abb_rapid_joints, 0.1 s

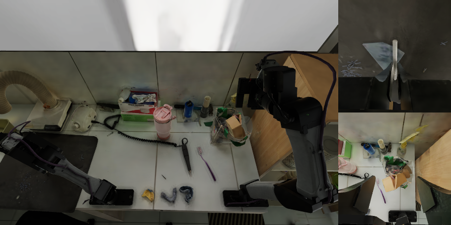R joints 20 76 116 -76 17 11, 276 -254 424, 83 -1 -55, 0 -100 1, 87. L joints 67 125 94 -50 7 35, 162 696 27, 16 9 -98, 53 -85 1, 8. Camera -159 34 956, 57 1 -82, 1 -100 -1
T_ROB_R: MoveAbsJ [20.5,76.2,116.5,-75.9,17.4,11.2], vmax, fine, tool0;
T_ROB_R: g_MoveTo 87.0;
T_ROB_L: MoveAbsJ [67.1,124.5,93.6,-50.4,6.7,34.5], vmax, fine, tool0;
T_ROB_L: g_MoveTo 7.8;

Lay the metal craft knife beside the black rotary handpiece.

T_ROB_L: MoveAbsJ [67.4,124.1,95.3,-52.1,6.7,34.5], vmax, fine, tool0;
T_ROB_L: g_MoveTo 0.0;
